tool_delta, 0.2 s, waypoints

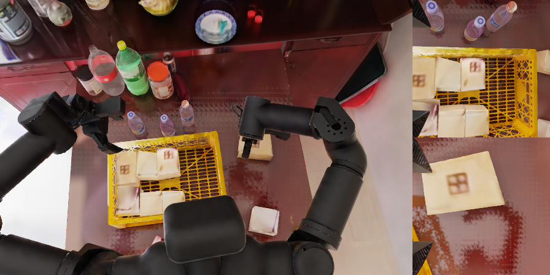R 142 1192 432, -3 100 -4, -25 -5 -97, 90. L -294 982 391, 34 94 3, 9 0 -100, 103. Camera 1313, -2 93 37, 100 2 0

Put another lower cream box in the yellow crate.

R514488504501501493499 L500500500500500500499
